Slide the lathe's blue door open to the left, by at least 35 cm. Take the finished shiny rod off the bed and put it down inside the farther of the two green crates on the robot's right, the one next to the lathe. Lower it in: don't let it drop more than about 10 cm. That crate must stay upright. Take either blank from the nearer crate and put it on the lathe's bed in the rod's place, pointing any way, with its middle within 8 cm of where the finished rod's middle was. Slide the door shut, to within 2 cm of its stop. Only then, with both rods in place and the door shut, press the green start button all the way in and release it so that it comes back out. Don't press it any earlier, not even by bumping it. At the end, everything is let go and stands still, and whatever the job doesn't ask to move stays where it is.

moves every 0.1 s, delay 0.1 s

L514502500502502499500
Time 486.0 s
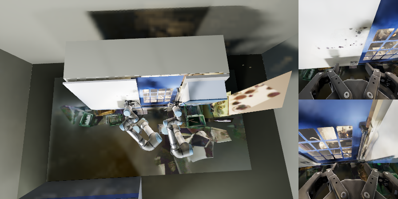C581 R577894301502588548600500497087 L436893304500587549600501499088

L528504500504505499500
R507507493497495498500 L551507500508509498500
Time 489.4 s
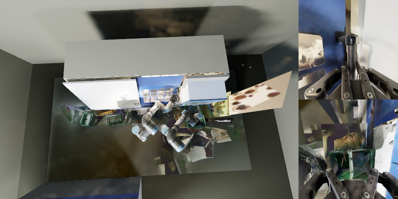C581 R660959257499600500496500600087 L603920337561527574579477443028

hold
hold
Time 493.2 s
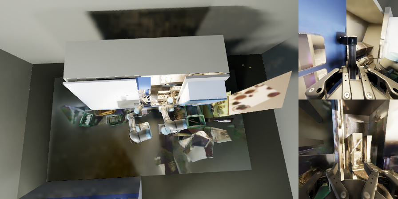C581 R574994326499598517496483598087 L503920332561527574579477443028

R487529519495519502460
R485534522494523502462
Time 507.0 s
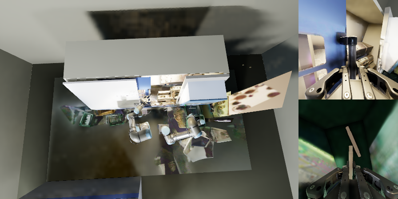C581 R706999236500600500514500599014 L503920332561527574579478443028

R501461500
R501466500
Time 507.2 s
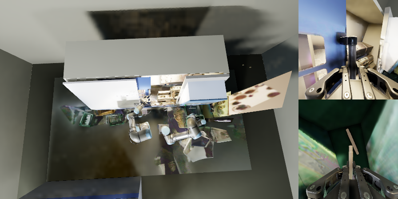C581 R706999236500600500514500599014 L503920332561527574579478443028

R501480500
R501491500
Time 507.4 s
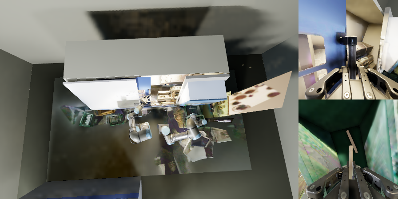C581 R706999236500600500514500599014 L503920332561527574579478443028

hold
hold
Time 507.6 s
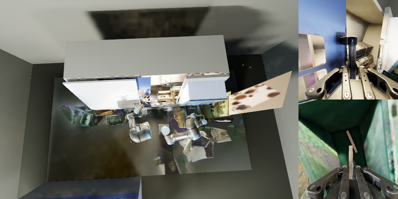C581 R706999236500600500514500599014 L503920332561527574579478443028

R500484500
R500470500
R499447500
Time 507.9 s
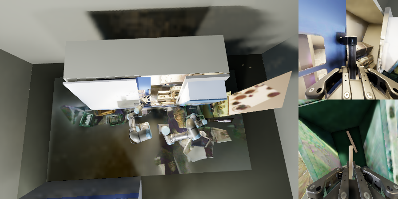C581 R706999236500600500514500599014 L503920332561527574579478443028

R498437500
R481434506
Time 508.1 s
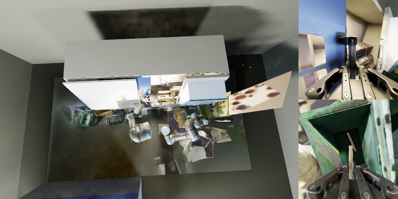C581 R706999236500600500514500599014 L503920332561527574579478443028

R464442512501498500490
R440465518501497500490
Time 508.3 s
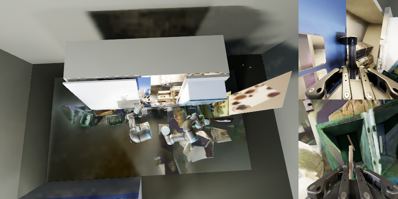C581 R702999237500600500514500599014 L503920332561527574579478443028

R430483521501496500490
R422497523501496500490
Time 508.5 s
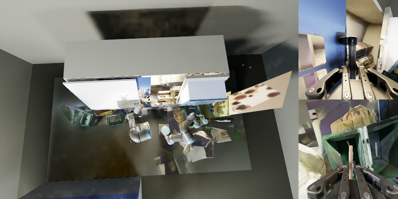C581 R691999241500600501512499599014 L503920332561527574579478443028

R423497524502496500490
R422497523502497500490
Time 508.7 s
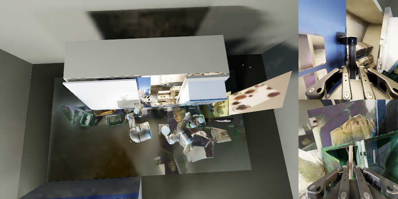C581 R677999245500600501510499600014 L503920332561527574579478443028

R423497523502497499490
R423498523501496499490
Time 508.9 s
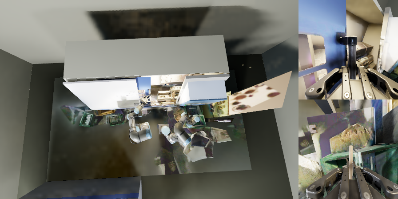C581 R662998249500600503508497600014 L503920332561527574579478443028

R423498523501496500490
R423498523501496500490
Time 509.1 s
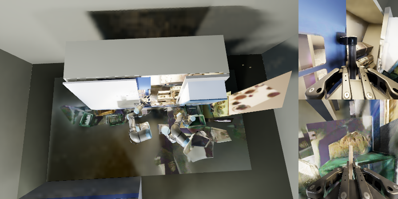C581 R648998253500600503505497600014 L503920332561527574579478443028

R423498523502497500490
R423499525502497500490
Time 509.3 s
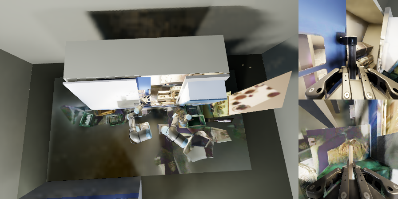C581 R634998258500600504503496600014 L503920332561527574579478443028

R424499527501497500490
R426501534501496500490
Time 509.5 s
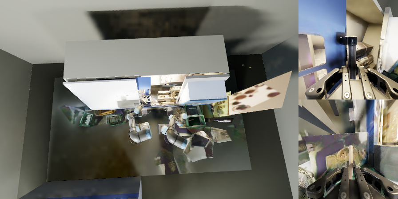C581 R620998262500600505501495600014 L503920332561527574579478443028

R429503539500497500490
R436505546500497500490
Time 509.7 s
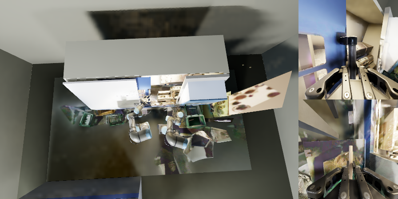C581 R606998269500600505499495600014 L503920332561527574579478443028

R441506550
R450508557
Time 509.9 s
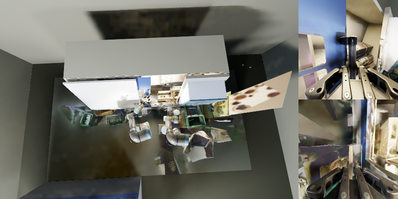C581 R595999277500600505497495600014 L503920332561527574579478443028

R454509560499499500490
R462511565
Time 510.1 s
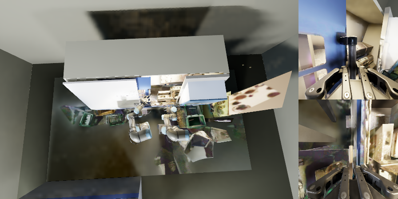C581 R586999288500600505496495600014 L503920332561527574579478443028

R466511567
R472513569498500500490
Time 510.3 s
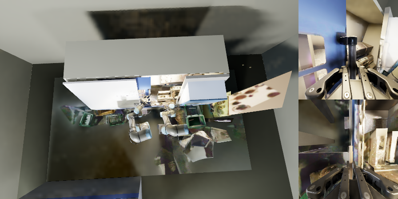C581 R579999300500600504496496600014 L503920332561527574579478443028

R475513570
R477514570497500500490
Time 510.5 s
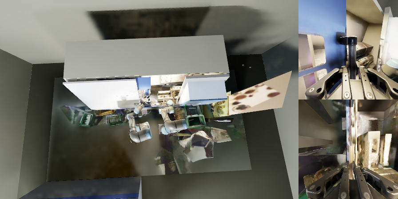C581 R574999313500600503496497600014 L503920332561527574579478443028

R477514570
R478516565
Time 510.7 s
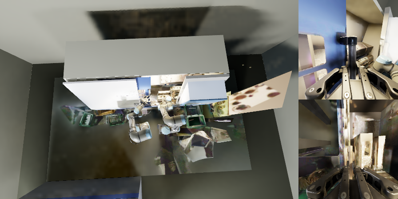C581 R570999326500600502496498600014 L503920332561527574579478443028

R479519559498500500490
R485524543
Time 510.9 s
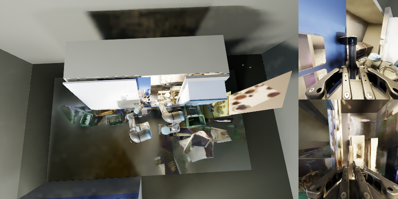C581 R566999338500600501496499600014 L503920332561527574579478443028

R489527531
R495533514
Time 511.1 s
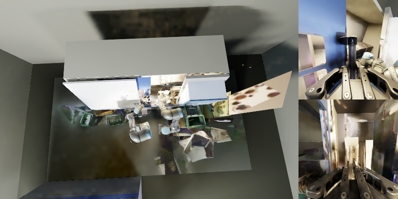C581 R564999346500600500496500600014 L503920332561527574579478443028

R496536508
R498533501
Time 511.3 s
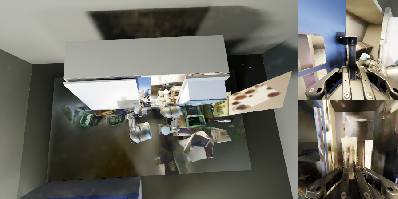C581 R563999348500600500496500600014 L503920332561527574579478443028

R499528500
R499521500
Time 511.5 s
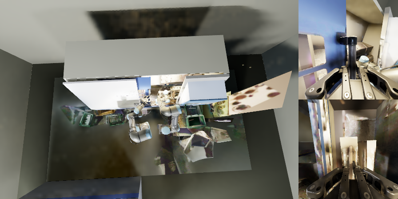C581 R563999348500600500496500600014 L503920332561527574579478443028

R499519500
R499511500
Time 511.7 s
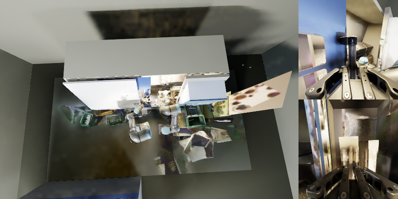C581 R563999348500600500496500600014 L503920332561527574579478443028

R499505500
hold
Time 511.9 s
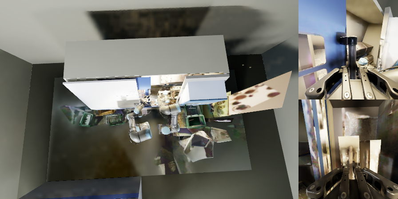C581 R563999348500600500496500600014 L503920332561527574579478443028

hold
R500500500500500500522
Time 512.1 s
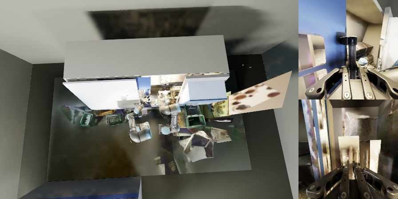C581 R563999348500600500496500600014 L503920332561527574579478443028

R500500500500500500522
R500489500500500500522
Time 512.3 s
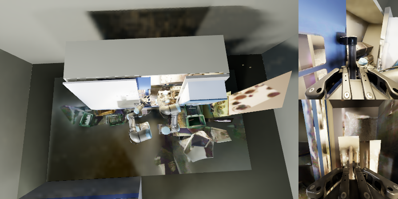C581 R562999348500600500496500600018 L503920332561527574579478443028

R500477500500500500514
R503463495501500500500
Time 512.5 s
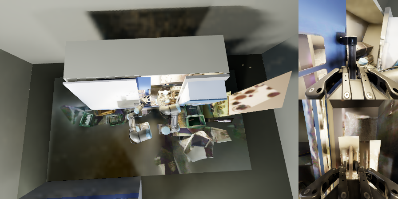C581 R562999348500600500496500600035 L503920332561527574579478443028

R507458490502500500500
R516460476505500500500
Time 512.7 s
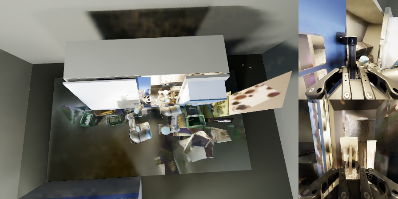C581 R563999348500600501496499600036 L503920332561527574579478443028

R524464466508500500500
R528470458510500500500
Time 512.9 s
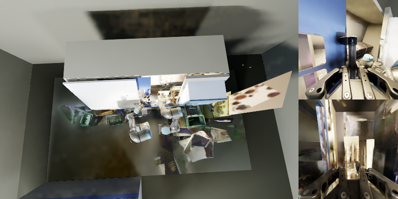C581 R566999343500600504496496600036 L503920332561527574579478443028

R529473459510500500500
R524479466508500500500
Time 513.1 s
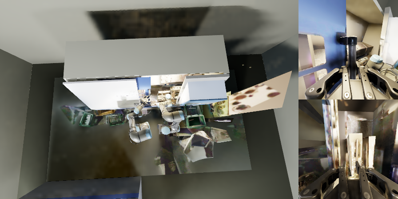C581 R571999335500599510496490599036 L503920332561527574579478443028

R520483473506500500500
R510491486503500500500
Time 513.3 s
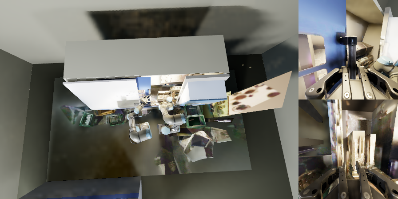C581 R575999329499599515496485599036 L503920332561527574579478443028

R505496493
hold
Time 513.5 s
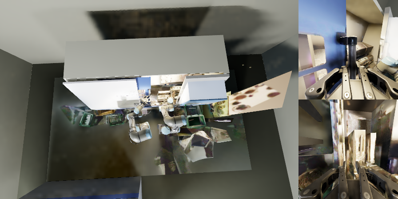C581 R577999327499599517496483598036 L503920332561527574579478443028

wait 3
R503495489501500500500 L501500500
R506491479502500500500 L502500500
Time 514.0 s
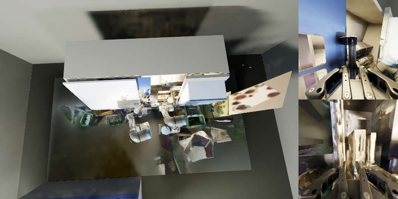C581 R577999326499599517496483598036 L503920332561527574579478443028

R510484463503500500500 L505500500
R512482456504500500500 L508500501
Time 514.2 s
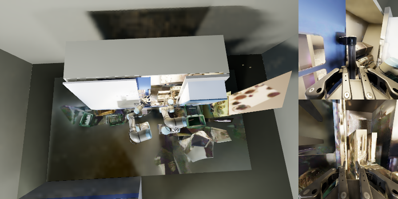C581 R578999321499598518496482598036 L503920332561527574579478443028

R515477445505500501500 L513500501
R516475441505500501500 L518500501
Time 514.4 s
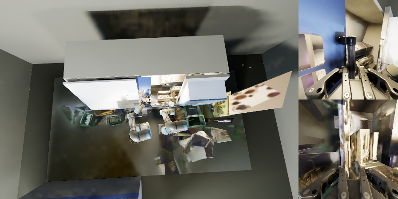C581 R580999312499598521496479598036 L505920333561527574579478443028

R520471439506500501500 L525500501
R522469441506500500500 L530500501
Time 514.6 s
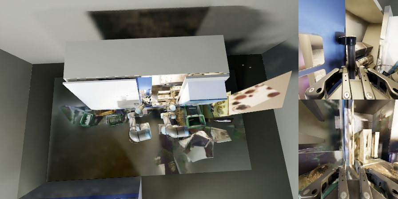C581 R583994301499597524496476597036 L508920333561527575579478443028

R529466449506500500500 L536500501
R532463455506500500500 L540500501
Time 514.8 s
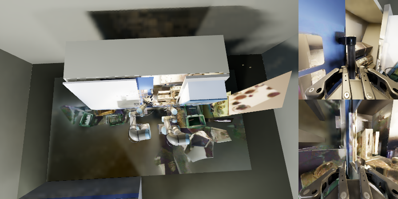C581 R588988291499596528496472596036 L513920333561527575579478443028

R537462466507500500464 L547500502
R539461473507500500464 L551500502
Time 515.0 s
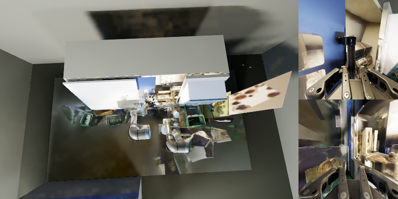C581 R594981283499595532496468595035 L521920333561527575579478443028

R542460483507500501465 L556500502
R544459488506500501480 L558500502
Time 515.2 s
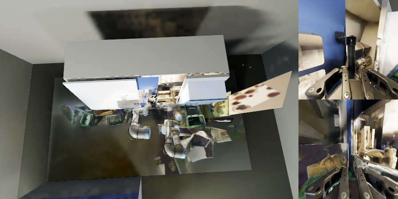C581 R601974278499593536496464593013 L530920334561527575579478443028

R545459494506500501495 L560500502
R546460497506500500500 L559500502
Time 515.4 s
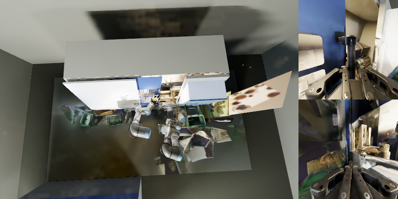C581 R609967276498592540496460592000 L541920334561527575579478444028

R544461499506500500500 L559500502
R542463500506500500500 L559500503
